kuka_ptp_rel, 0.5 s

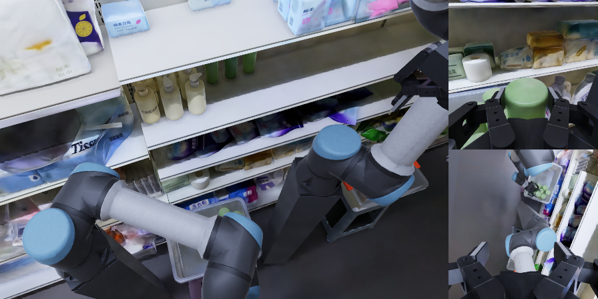R joints -132 -112 66 -40 -95 14, -196 -268 602, 10 -2 -99, 96 27 9, 85. L joints -238 6 84 -132 -27 -141, 27 -153 -407, 91 -28 -31, -30 -95 0, 51. Camera -327 66 939, 49 -17 -85, -34 -94 0

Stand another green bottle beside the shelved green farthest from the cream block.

L: PTP_REL {A1 -0.87, A2 -2.16, A3 8.09, A4 -15.42, A5 3.64, A6 10.25}
L: GRIP(11.3)
